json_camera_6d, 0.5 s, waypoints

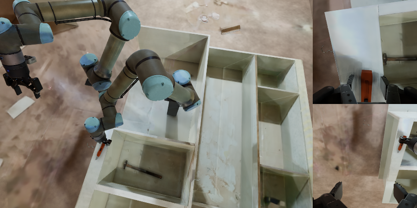R -585 -37 776, -11 77 62, 98 19 -6, 87. L -354 263 1137, -6 52 85, 94 32 -13, 48. Camera 1586, 0 -38 -93
{"right": {"position": [-0.585, -0.037, 0.776], "rotation": [0.169, -0.602, 0.781, 0.979, 0.194, -0.062], "gripper": 0.087}, "left": {"position": [-0.354, 0.263, 1.137], "rotation": [0.337, -0.792, 0.509, 0.939, 0.319, -0.127], "gripper": 0.048}}

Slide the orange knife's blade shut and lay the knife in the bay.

{"right": {"position": [-0.585, -0.037, 0.776], "rotation": [0.169, -0.602, 0.781, 0.979, 0.194, -0.062], "gripper": 0.087}, "left": {"position": [-0.354, 0.266, 1.144], "rotation": [0.338, -0.792, 0.509, 0.939, 0.319, -0.127], "gripper": 0.049}}
